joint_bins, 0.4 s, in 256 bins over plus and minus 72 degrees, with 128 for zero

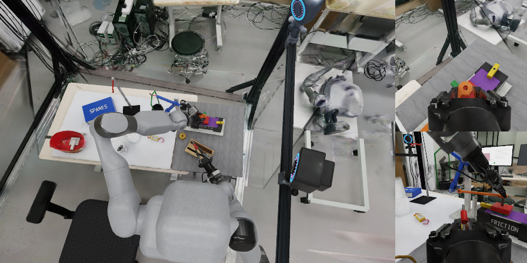R joints -91 67 12 127 6 -15 -9, 387 -8 158, 79 57 -24, 59 -81 0, 14. L joints -50 -69 107 -94 -117 10 -11, 604 -30 160, 49 -44 -75, -72 -69 -7, 30. Camera 62 -32 1294, 36 2 -93, 10 -99 1

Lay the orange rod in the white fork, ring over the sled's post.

128 128 128 128 128 128 128 0 128 128 128 127 128 128 127 0
